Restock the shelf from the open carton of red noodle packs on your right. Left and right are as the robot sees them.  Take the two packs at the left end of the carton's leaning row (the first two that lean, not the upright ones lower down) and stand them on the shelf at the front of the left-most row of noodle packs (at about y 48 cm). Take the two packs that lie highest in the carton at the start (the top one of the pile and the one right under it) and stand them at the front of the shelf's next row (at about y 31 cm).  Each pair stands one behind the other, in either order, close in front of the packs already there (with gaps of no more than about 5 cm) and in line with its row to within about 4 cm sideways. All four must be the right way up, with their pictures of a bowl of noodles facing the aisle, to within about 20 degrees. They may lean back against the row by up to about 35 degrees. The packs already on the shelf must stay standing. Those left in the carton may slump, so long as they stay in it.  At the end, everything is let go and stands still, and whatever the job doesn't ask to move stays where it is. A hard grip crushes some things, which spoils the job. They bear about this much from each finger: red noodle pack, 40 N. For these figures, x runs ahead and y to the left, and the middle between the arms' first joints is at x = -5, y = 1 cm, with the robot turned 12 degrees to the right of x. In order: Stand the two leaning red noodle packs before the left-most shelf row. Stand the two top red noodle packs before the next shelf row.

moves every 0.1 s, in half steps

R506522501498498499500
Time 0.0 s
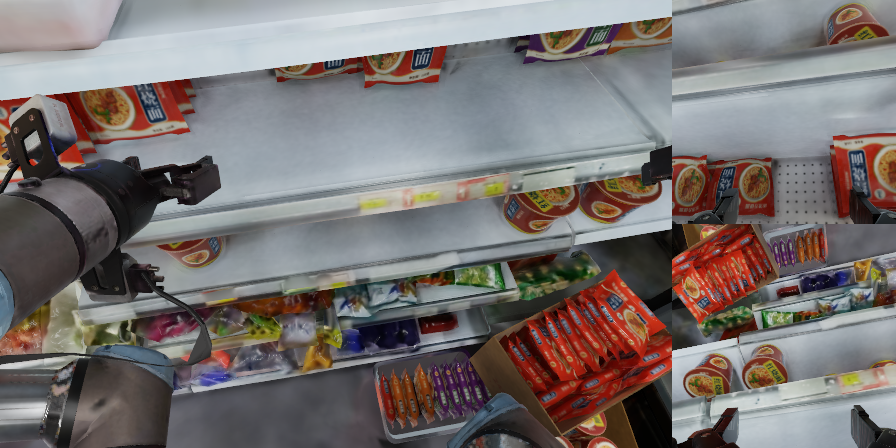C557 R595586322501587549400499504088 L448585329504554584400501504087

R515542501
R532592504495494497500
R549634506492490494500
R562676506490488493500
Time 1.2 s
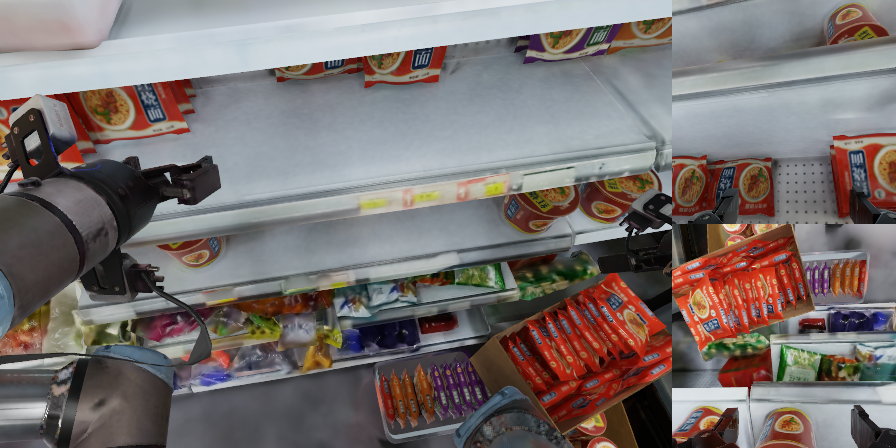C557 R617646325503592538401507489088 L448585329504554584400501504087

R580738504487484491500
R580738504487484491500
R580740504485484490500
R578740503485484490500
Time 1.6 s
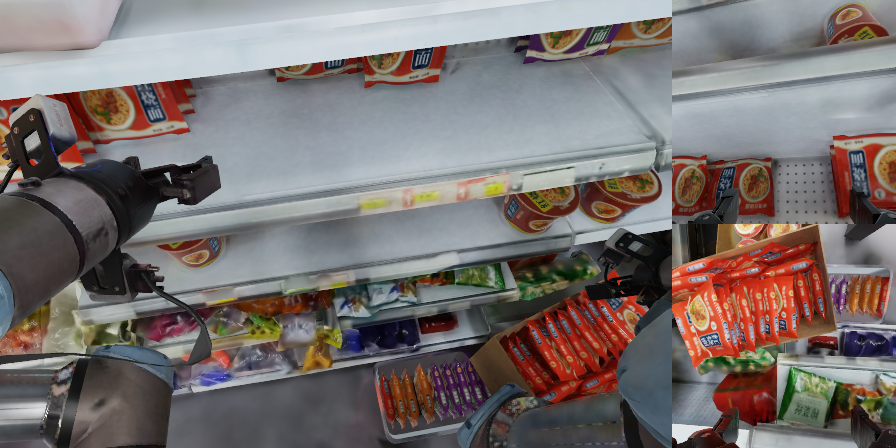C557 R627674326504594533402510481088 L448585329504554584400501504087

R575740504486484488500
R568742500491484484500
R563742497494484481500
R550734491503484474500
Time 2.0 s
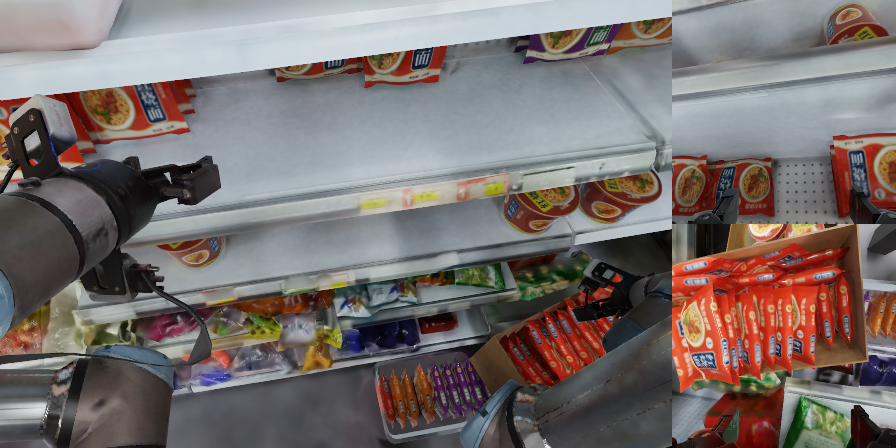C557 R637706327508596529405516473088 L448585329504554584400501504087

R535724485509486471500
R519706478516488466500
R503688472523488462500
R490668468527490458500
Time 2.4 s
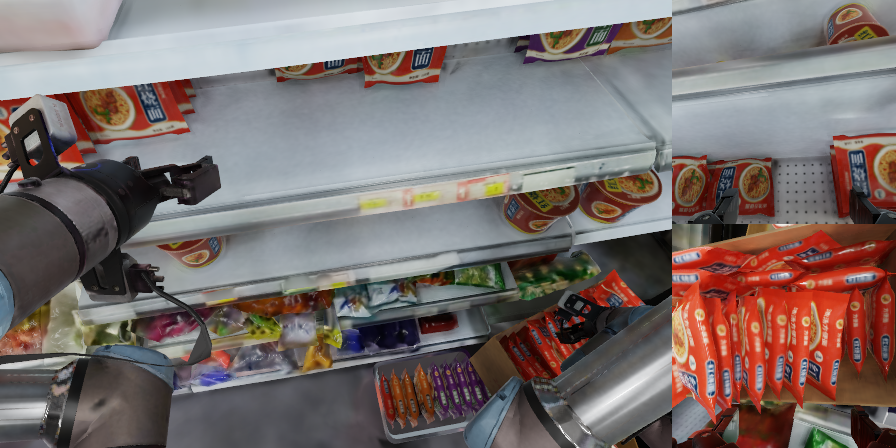C557 R640732325519592535410530470088 L448585329504554584400501504087

R480654465531490455500
R472644463533492454500
R468638462534492453500
R468616467531494460500
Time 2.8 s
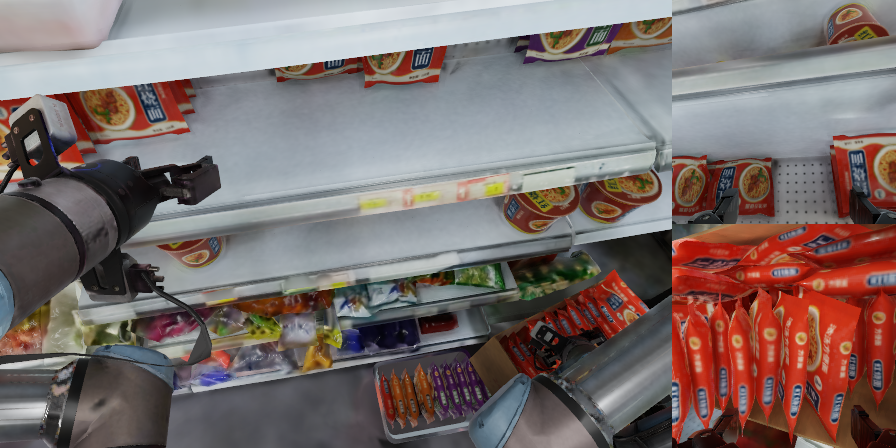C557 R639750321534581547418550472088 L448585329504554584400501504087

R470596471525494466500
R477564479518496475500
R485540485510498485500
R491520491506498492500
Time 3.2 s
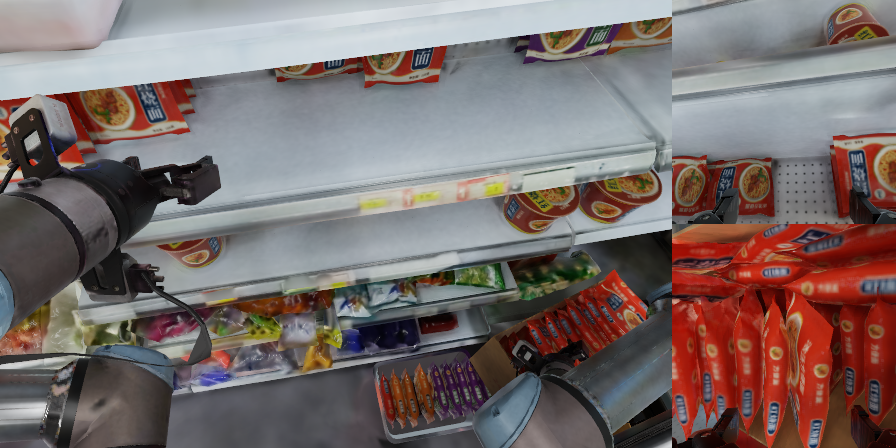C557 R636759318541573555425561475088 L448585329504554584400501504087

R496510495
R496504498
hold
hold
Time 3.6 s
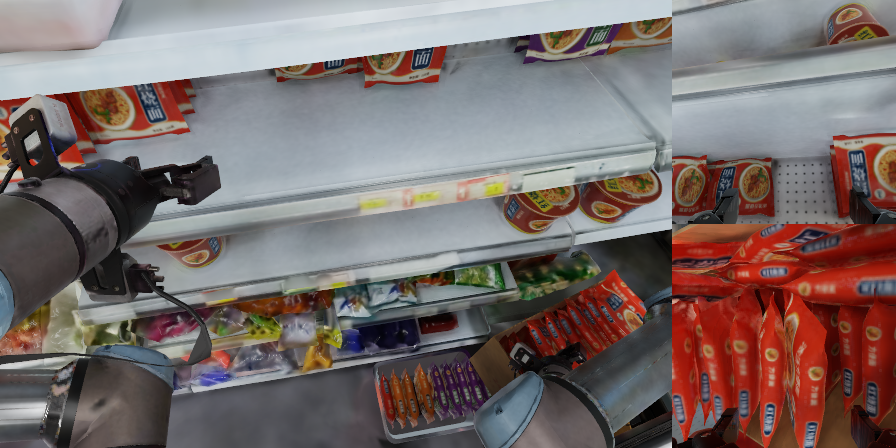C557 R635760318542572556426563476088 L448585329504554584400501504087

hold
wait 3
R508512498496504500500
R518524496492506498500
R531538501492506498500
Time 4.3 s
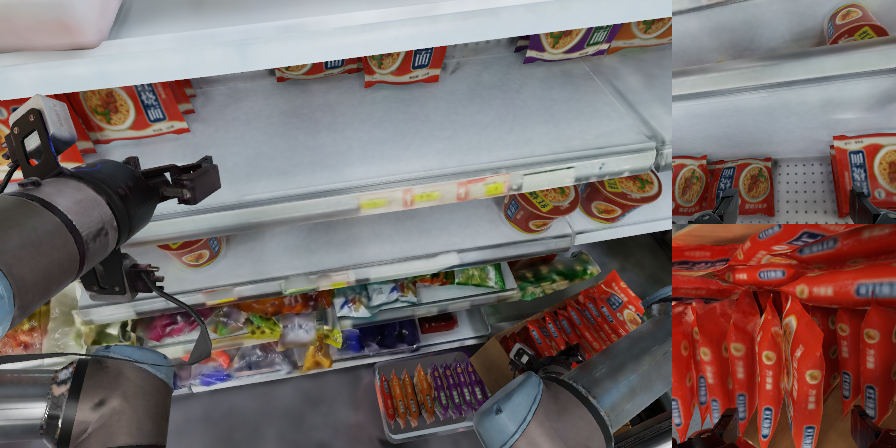C557 R636761318542572555426562475088 L448585329504554584400501504087

R542548507495504497500
R546550511
R548552512
R536540510
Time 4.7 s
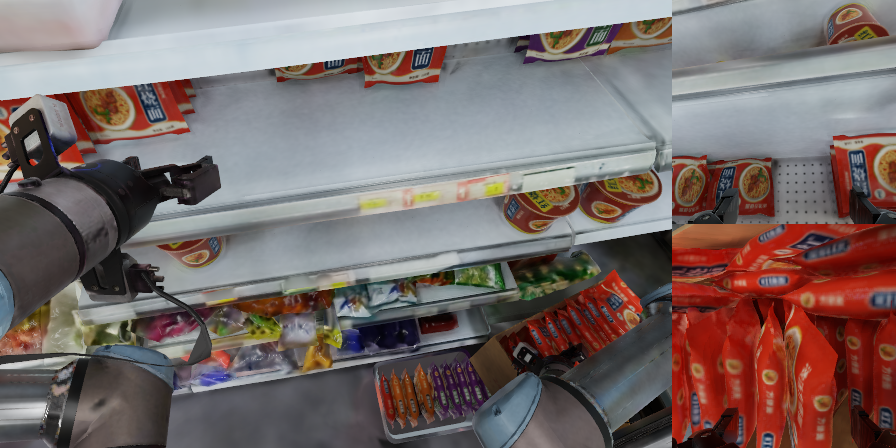C557 R641767319544573553426563475088 L448585329504554584400501504087

R524528506
R514516503
R506508501
R502506501
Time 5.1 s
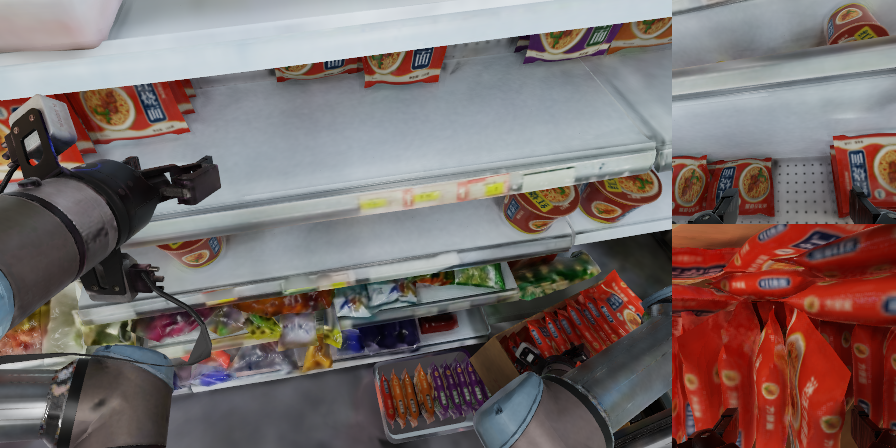C557 R643769319544573552426563475088 L448585329504554584400501504087

R500504500
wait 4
R502500501
R502502501
R504504502
R505504503
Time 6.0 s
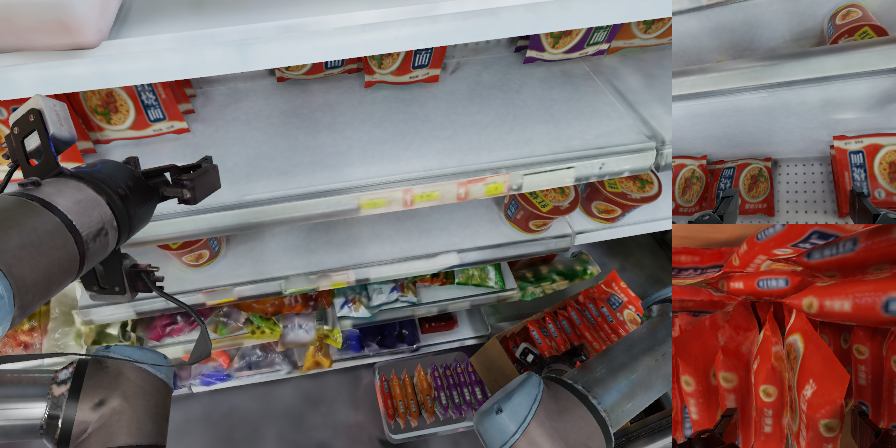C557 R644770319544573552426563475088 L448585329504554584400501504087

R505504503
R506506501
R506506501
R506506501
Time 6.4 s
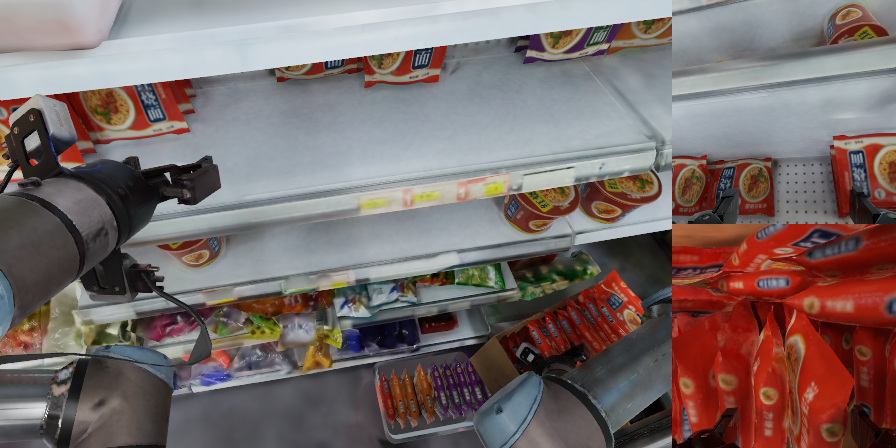C557 R644771320544573552426563475088 L448585329504554584400501504087

R506506501
R505506503
R505506503
R505506503
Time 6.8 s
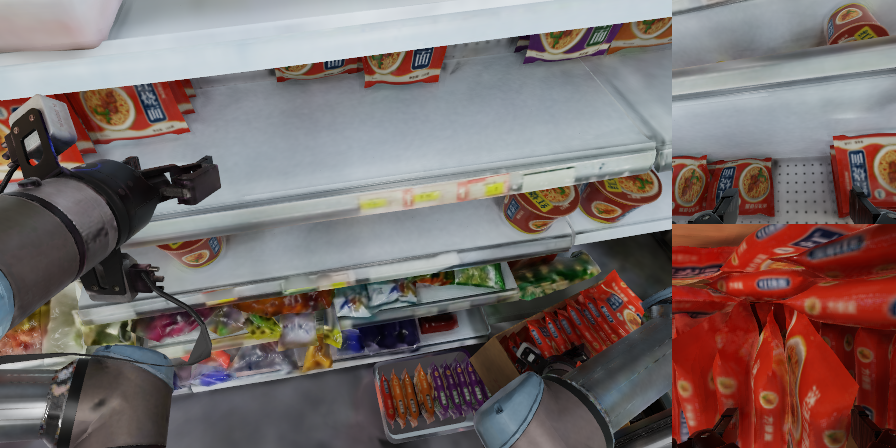C557 R645772320544573552426563475088 L448585329504554584400501504087

R505506503
R506506501
R500500500
R500500500
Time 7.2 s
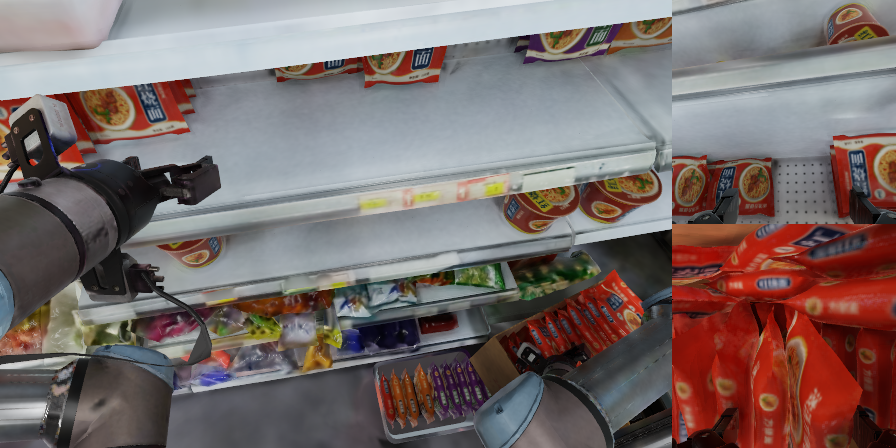C557 R645772320544573553426563475088 L448585329504554584400501504087

R498498499
R496496498
R496494498
R496496498
R498496499
R500496500
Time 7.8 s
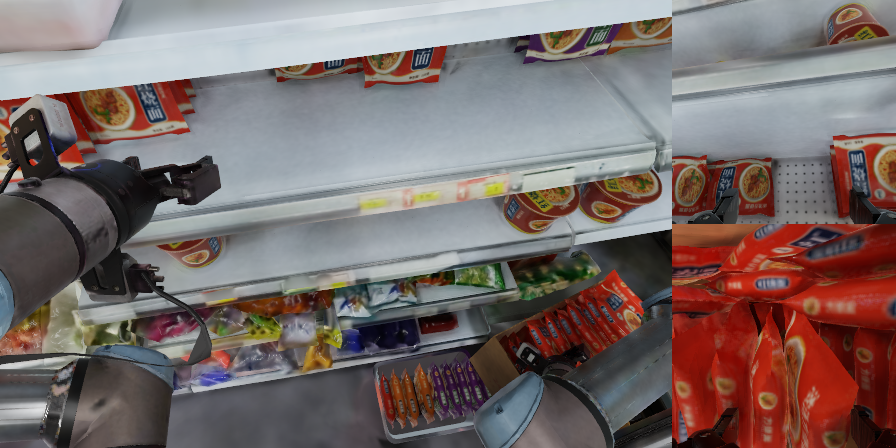C557 R645772320544573552426562475088 L448585329504554584400501504087

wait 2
R500496500500500500492
R498494499500500500492
R498494499500500500460
R500496500500500500460
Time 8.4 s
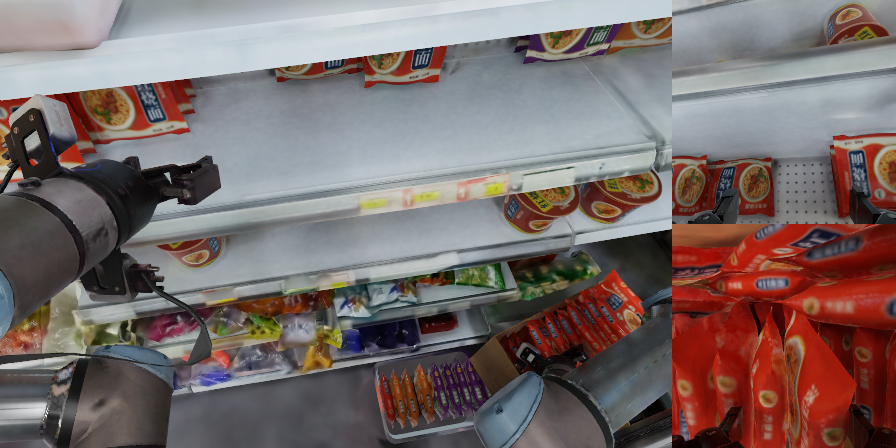C557 R644771320544573552426562475081 L448585329504554584400501504087

R500498500500500500460
R502498501501500498460
R502502501500500500460
R497496494500500500460
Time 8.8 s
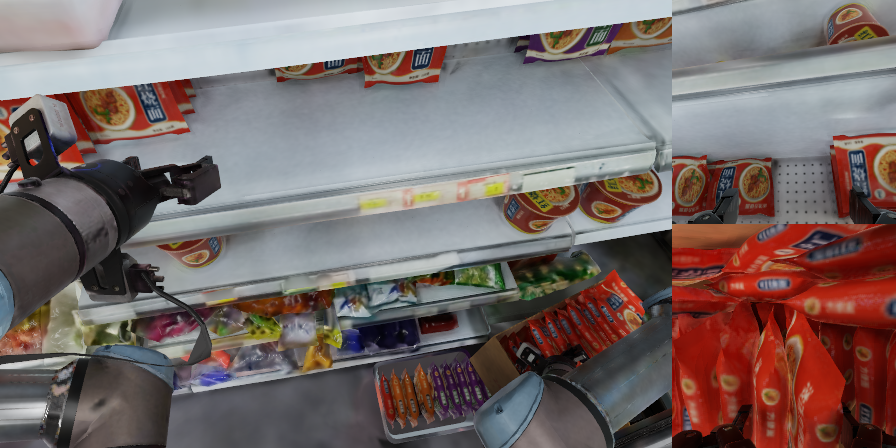C557 R644771319544573552426563475068 L448585329504554584400501504087

R497498494500500500460
R498498495500500500460
R497500496500500500460
R497502496500500500460
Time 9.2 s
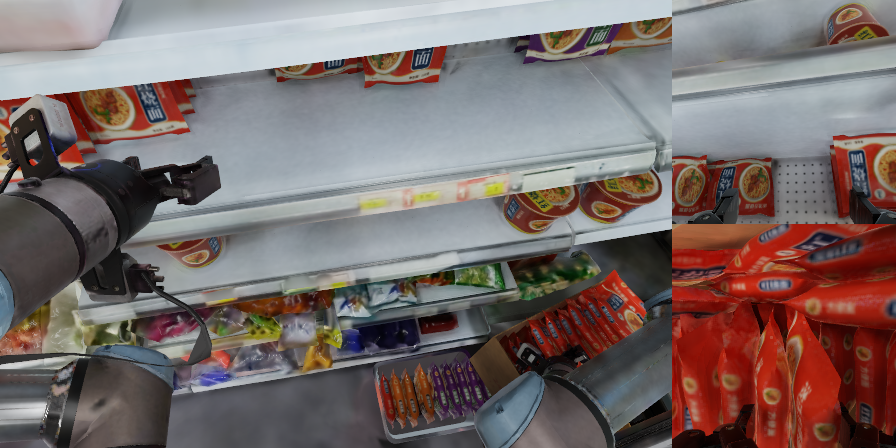C557 R644770319544573552426563476065 L448585329504554584400501504087

R496502498500500500460
R498502499500500500460
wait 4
R489484494
R482466488
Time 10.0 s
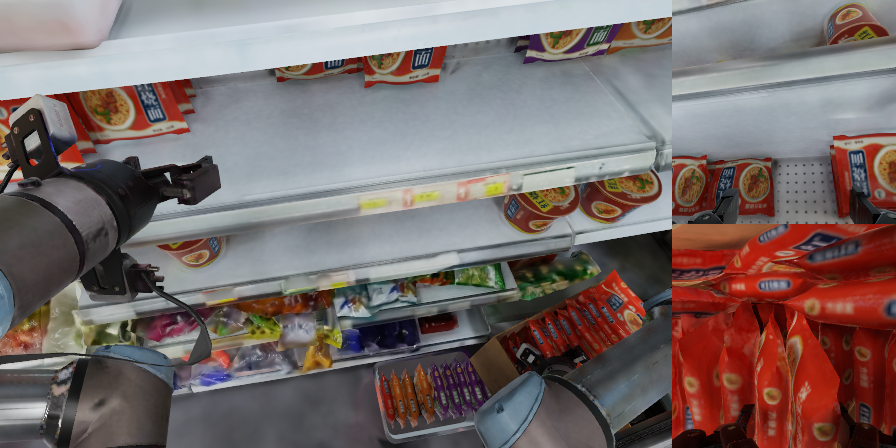C557 R644770319545573552426563476064 L448585329504554584400501504087

R469442481
R460420477
R460402477495500504490
R461392475493502510460
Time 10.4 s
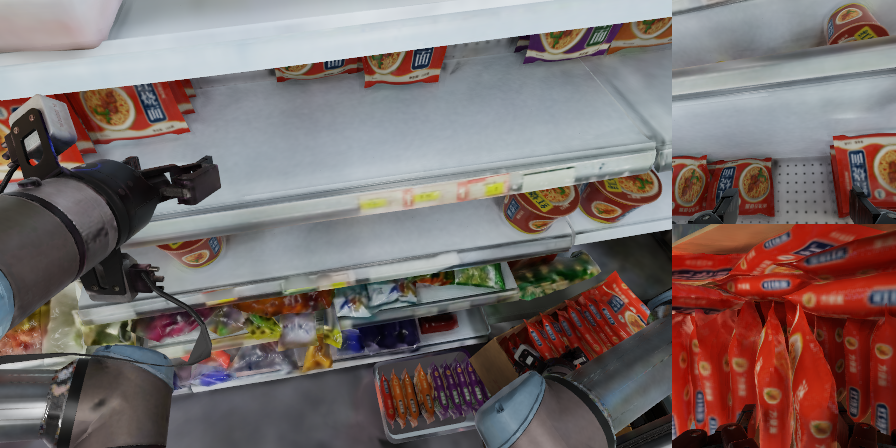C557 R640764316544573552426562475063 L448585329504554584400501504087

R474384481481504522460
R482380486471506532460
R492388494464510542490
R497394496457510547490
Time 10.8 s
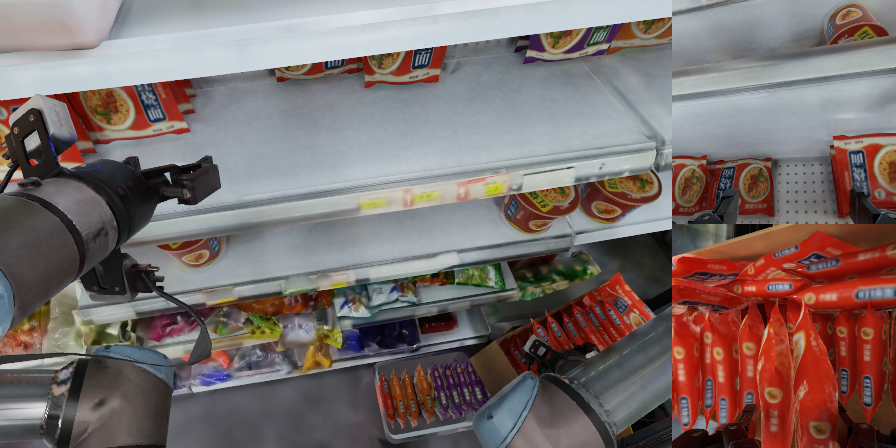C557 R637749314535583543418549471062 L448585329504554584400501504087

R500396500455514551490
R499396502455514551490
R492380502457522550490
R485364503460528549490
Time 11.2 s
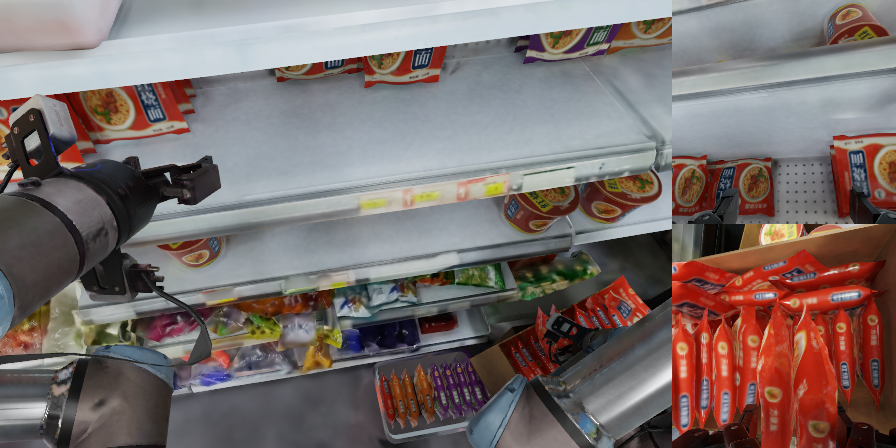C557 R637738314518595525408525470061 L448585329504554584400501504087

R464330503468544542490
R446300503478556533490
R428278502485568524490
R416268500491574518490
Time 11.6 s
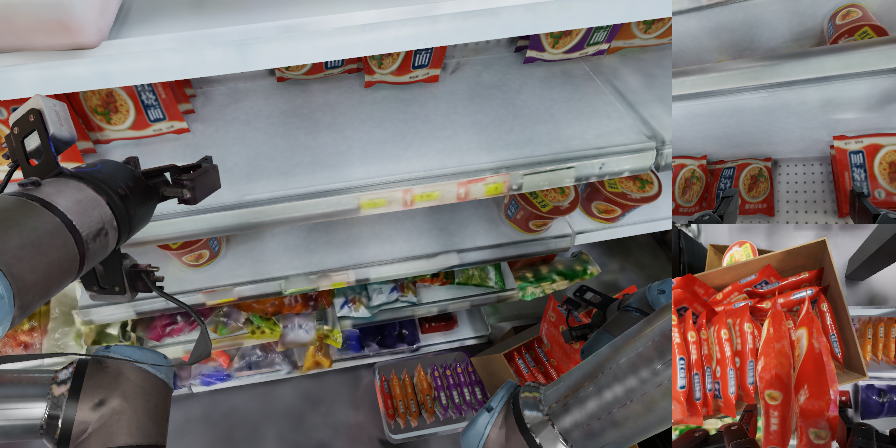C557 R632717315506599512401508488061 L448585329504554584400501504087

R401272499493576512490 L514514496494502499500
R390276498495578509490 L527528492488504501500
R374284498496576507490 L558556485478512499500
R362290499497576505490 L586582480467518498500
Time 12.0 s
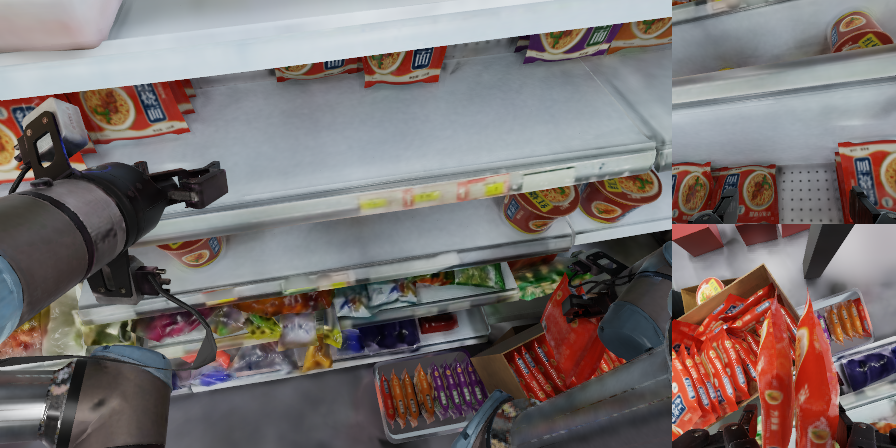C557 R620690316505600507402503520062 L451588328506557582400502506087

R351298499497576505490 L622606475459530496500
R343304497497574505490 L648622473453538491500
R334310497497572505490 L674626475454552484500
R327316496498572504490 L689624477458562477500
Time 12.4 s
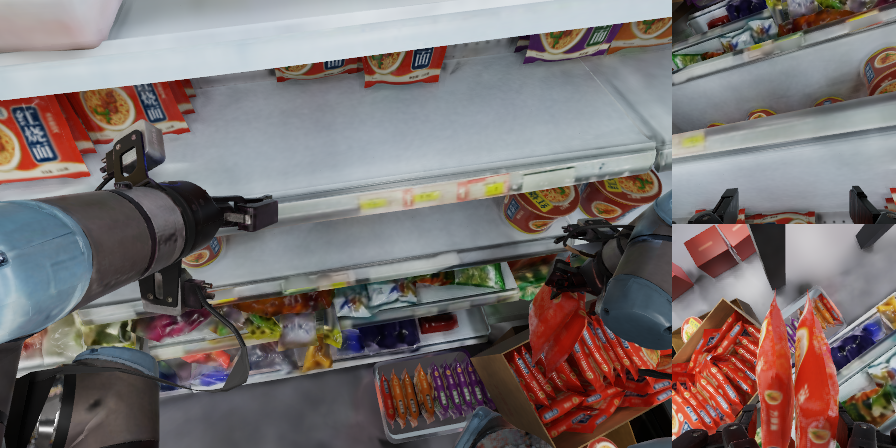C557 R601667316504600505413501549063 L468602325519571568402507519087

R320322497498570504490 L695610484469576470500
R316326497498570504490 L696596489480586462500
R314330496498568504490 L676570492499592456500
R311332497498568504490 L655548494514596453500
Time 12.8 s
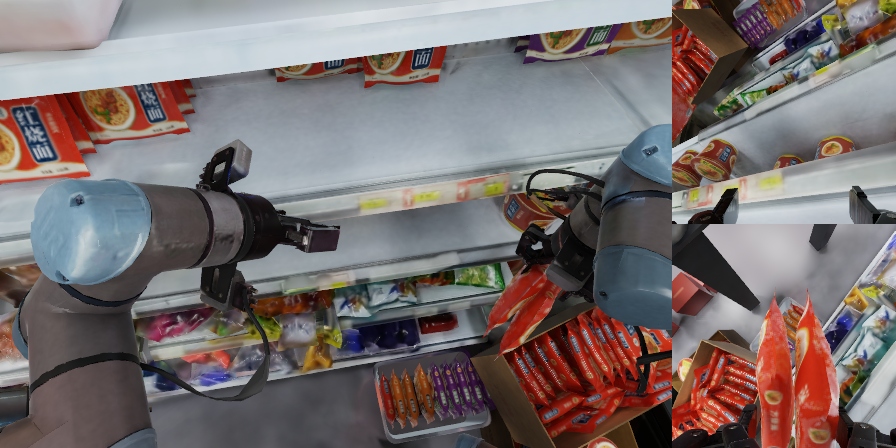C557 R580647316503600502430500572063 L491614323549573548416524548087

R310334496498568504490 L618524488531596451500
R310334496498568504490 L586506483545594449500
R310336496500568504490 L548492469558588451500
R310336496500568504490 L518482458567582452500
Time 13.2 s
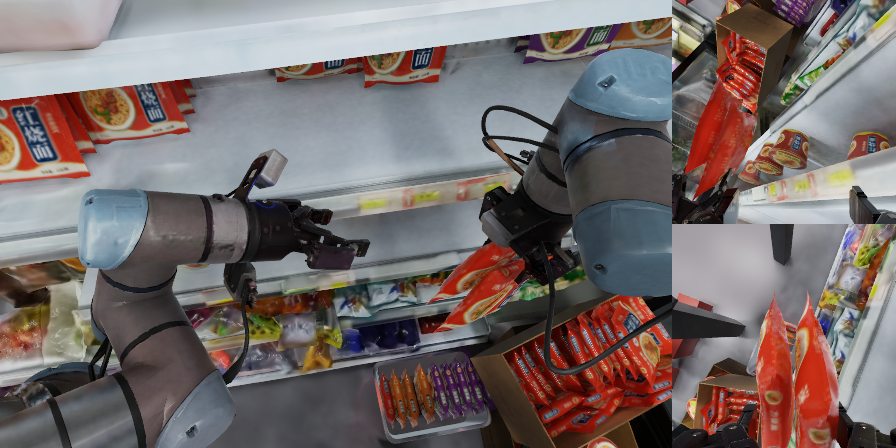C557 R557627316502600501453500588063 L504616322578553533447529580087

R325350497501562503490 L493478449569572455500
R339362496499558502490 L477478442569562460500
R370388496499546502490 L471482444560548469500
R397412497499536502490 L468486449549538476500
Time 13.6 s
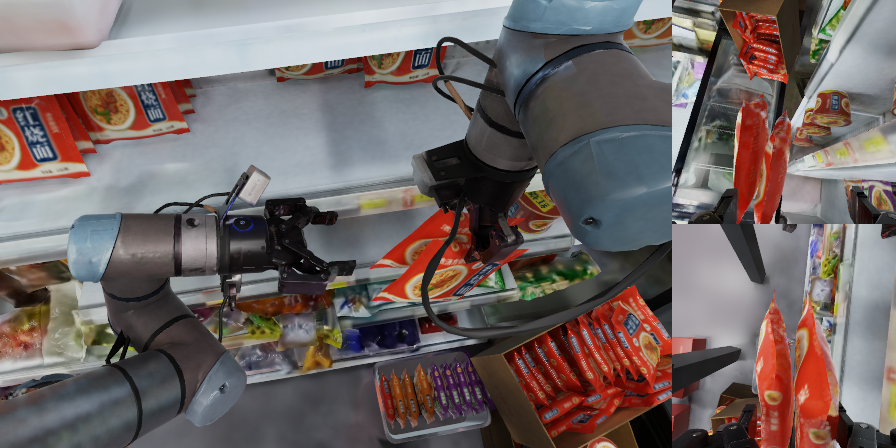C557 R538611316501600500476500597062 L503613316593531521475511596087

R433442498499524502490 L477492463534524484500
R458464498500514500490 L484496475521514491500
R479480498502508501490 L490498485512508495500
R489488499 L495500493505504498500
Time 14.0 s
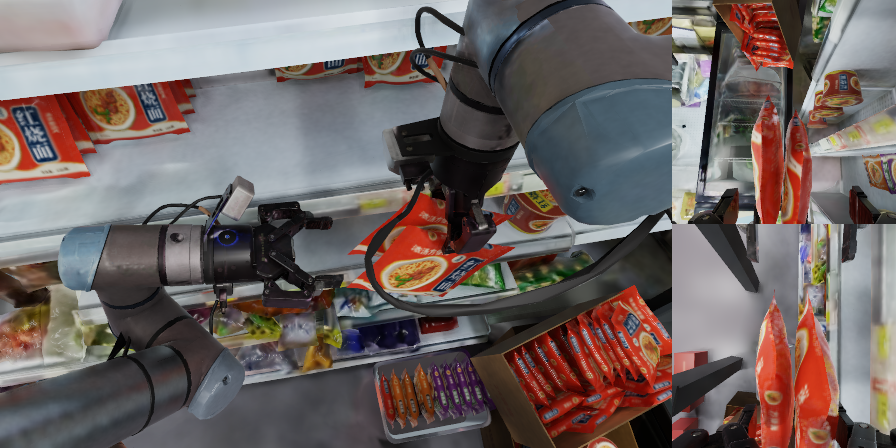C557 R531606316500600500483501599062 L500613312596524516483501599087

R496492500 L497500496
R498494499
R498496499
hold
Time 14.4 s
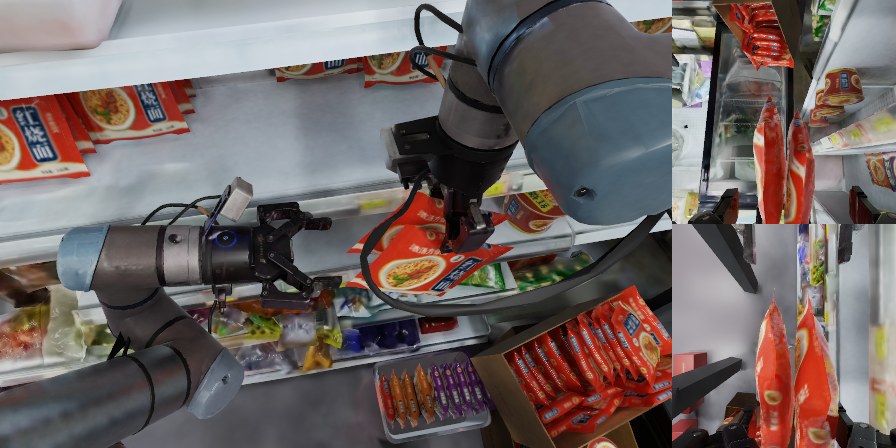C557 R531605316500600500484500599062 L500612312596524516484500599087

hold
hold
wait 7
L515502501501500503500
L530506503500500504500
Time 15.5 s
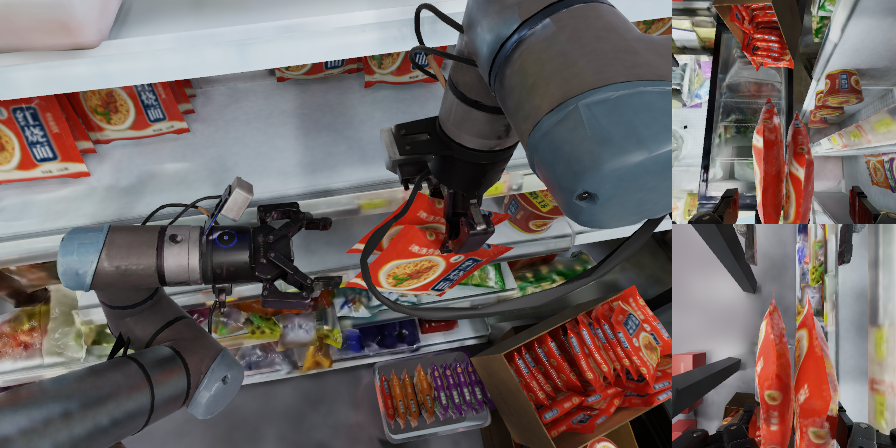C557 R531605316500600501484499599062 L501613312596524516484500599087

L562512504499500511500
L589516507499500515500
L608518506497500519500
L617520506496500520500
